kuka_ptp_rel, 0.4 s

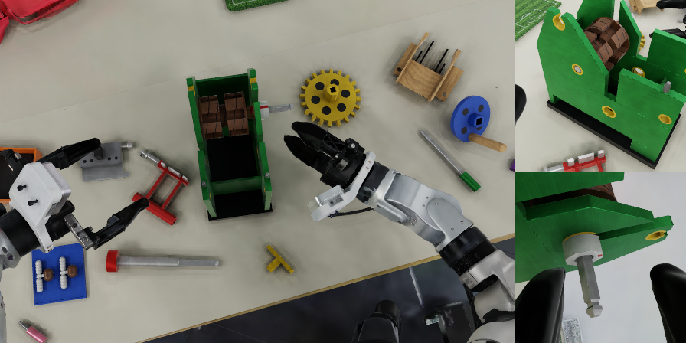R joints -32 -48 28 8 -30 -26 -12, 362 -83 128, 72 68 11, 4 -20 98, 40. L joints -73 87 -55 15 -76 12 -61, 341 151 229, 39 -86 -32, -91 -41 0, 81. Camera 149 32 835, 24 -7 -97, -27 -96 0

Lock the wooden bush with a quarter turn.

R: PTP_REL {A1 -5.95, A2 1.95, A3 3.09, A4 3.22, A5 -5.31, A6 3.43, A7 3.79}
R: GRIP(41.5)
L: GRIP(81.8)
